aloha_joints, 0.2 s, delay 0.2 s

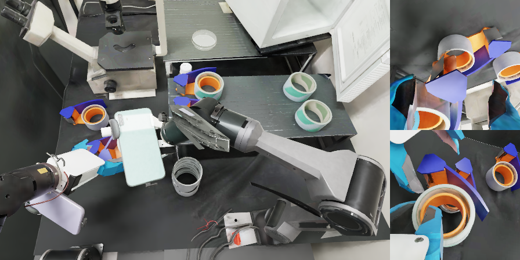R joints 50 87 -70 22 47 73, 237 90 140, 19 57 -80, 96 7 28, 17. L joints -4 50 -46 -10 60 -11, 255 172 131, 50 -25 -83, 58 81 10, 82. Camera -3 5 714, 45 -14 -88, -18 -98 7
[-0.067, 0.877, -0.800, -0.169, 1.040, -0.192, 0.60, 0.875, 1.514, -1.219, 0.392, 0.818, 1.267, 0.13]

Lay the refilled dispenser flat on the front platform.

[-0.054, 0.869, -0.811, -0.171, 1.078, -0.175, 0.60, 0.876, 1.507, -1.220, 0.393, 0.799, 1.264, 0.00]
